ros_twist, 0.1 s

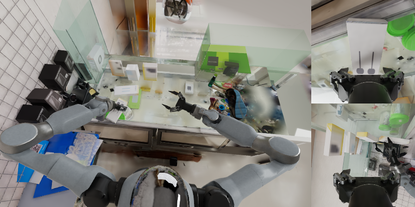R 520 -12 164, 38 92 -6, -92 37 -15, 93. L 514 295 8, 47 -18 -87, 34 94 -1, 101. Camera 43 18 1038, 44 3 -90, 9 -100 1

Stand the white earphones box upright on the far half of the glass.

right_twist: {linear: {x: 0.000, y: 0.000, z: 0.000}, angular: {x: 0.00, y: 0.00, z: 0.00}}
right_gripper: {position: 0.093}
left_twist: {linear: {x: -0.002, y: 0.003, z: -0.001}, angular: {x: 0.00, y: 0.00, z: 0.00}}
left_gripper: {position: 0.095}
